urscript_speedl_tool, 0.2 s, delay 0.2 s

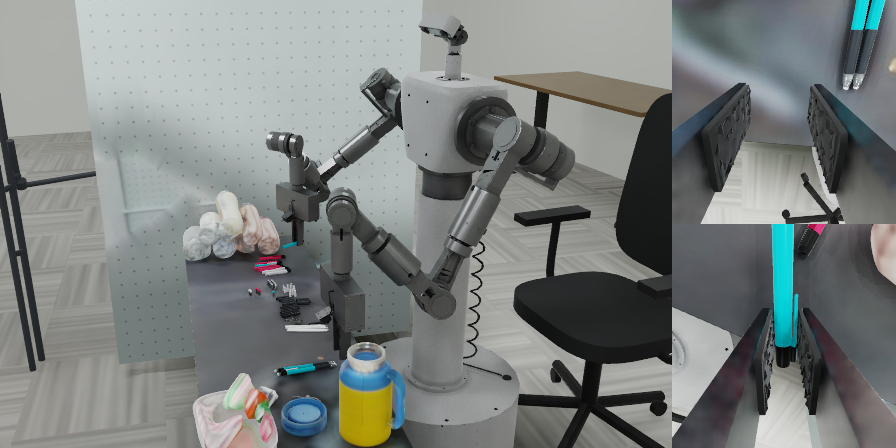R -121 812 2070, -1 100 1, -65 -1 76, 12. L 13 782 1344, 0 100 2, -32 -2 95, 32. Camera 866, 0 34 94, 100 0 0

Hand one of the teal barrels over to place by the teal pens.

speedl(in_tool([0.192, -0.179, -0.009, 0.61, 0.19, 0.17]), a=5) # right
rq_move(230) # right
speedl(in_tool([0.000, 0.000, 0.000, 0.00, 0.00, 0.00]), a=5) # left
rq_move(170) # left
